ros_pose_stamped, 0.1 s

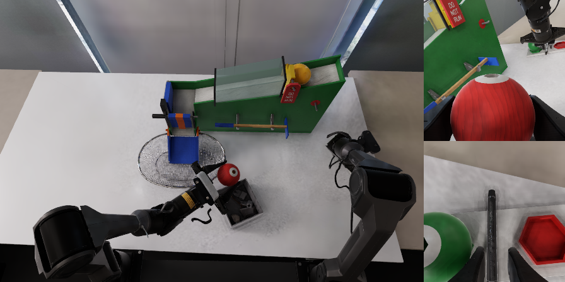R 384 -461 29, 14 -56 -81, -96 -27 1, 21. L 250 -17 189, 65 -75 -14, -74 -58 -34, 65. Camera 3 0 875, 46 5 -89, 6 -100 -2
right_pose: {position: {x: 0.3842, y: -0.4610, z: 0.0290}, orientation: {x: 0.760, y: -0.575, z: 0.238, w: 0.189}}
right_gripper: {position: 0.0210}
left_pose: {position: {x: 0.2498, y: -0.0172, z: 0.1889}, orientation: {x: 0.624, y: -0.427, z: 0.634, w: 0.164}}
left_gripper: {position: 0.0654}

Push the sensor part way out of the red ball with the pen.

right_pose: {position: {x: 0.3879, y: -0.4608, z: 0.0261}, orientation: {x: 0.762, y: -0.573, z: 0.242, w: 0.182}}
right_gripper: {position: 0.0203}
left_pose: {position: {x: 0.2496, y: -0.0171, z: 0.1889}, orientation: {x: 0.623, y: -0.427, z: 0.635, w: 0.164}}
left_gripper: {position: 0.0537}
